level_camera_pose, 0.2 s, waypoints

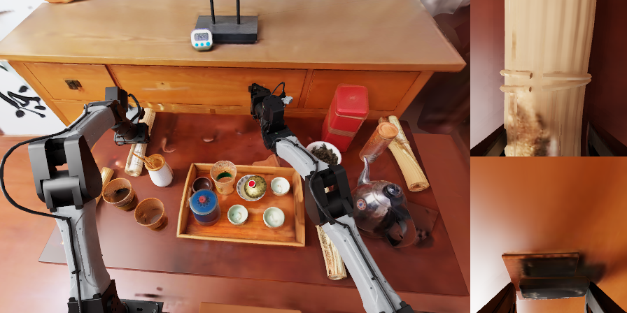R 55 606 696, -25 2 97, 1 100 -2, 47. L -368 696 550, 0 94 33, 100 0 1, 52. Camera 698, -2 83 56, 100 3 0
R514652424475502597501600498047 L408674387500594533600500501052

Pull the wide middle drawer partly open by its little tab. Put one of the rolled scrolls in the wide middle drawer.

R515652424476502597501600498039 L408672387501594533600499500045
